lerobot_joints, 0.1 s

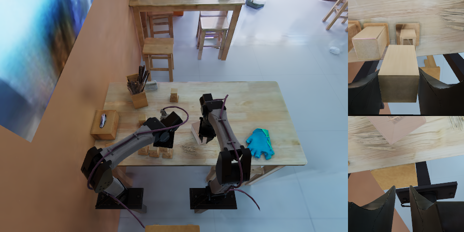R joints 7 91 78 -76 1 19, 244 -189 148, 2 -1 -100, -19 -98 1, 20. L joints -47 91 77 -61 -12 -39, 221 13 138, 32 -3 -95, -12 -99 -1, 43. Camera -126 -45 990, 52 1 -86, 0 -100 -1
{"right_j1.pos": 7.4, "right_j2.pos": 90.7, "right_j3.pos": 78.4, "right_j4.pos": -76.5, "right_j5.pos": 0.9, "right_j6.pos": 18.7, "right_grip.pos": 23, "left_j1.pos": -46.9, "left_j2.pos": 91.1, "left_j3.pos": 76.5, "left_j4.pos": -61.5, "left_j5.pos": -12.1, "left_j6.pos": -38.5, "left_grip.pos": 49}

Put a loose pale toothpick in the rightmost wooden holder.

{"right_j1.pos": 6.7, "right_j2.pos": 88.7, "right_j3.pos": 78.0, "right_j4.pos": -76.1, "right_j5.pos": 1.5, "right_j6.pos": 16.4, "right_grip.pos": 23, "left_j1.pos": -48.2, "left_j2.pos": 93.4, "left_j3.pos": 75.3, "left_j4.pos": -56.7, "left_j5.pos": -13.7, "left_j6.pos": -41.6, "left_grip.pos": 30}
